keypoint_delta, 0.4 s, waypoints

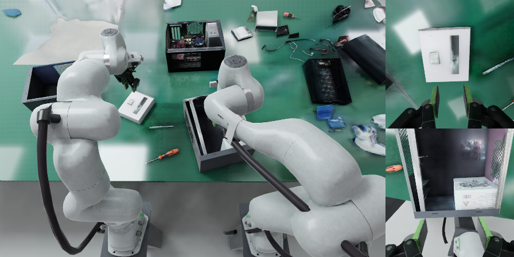R 118 857 506, 0 100 -1, 97 0 24, 79. L -334 959 770, 0 100 0, 90 0 -44, 41. Camera 1169, -1 88 48, 100 1 0

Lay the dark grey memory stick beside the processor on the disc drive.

R511497490492498501502501496 L500500500504500498496500502
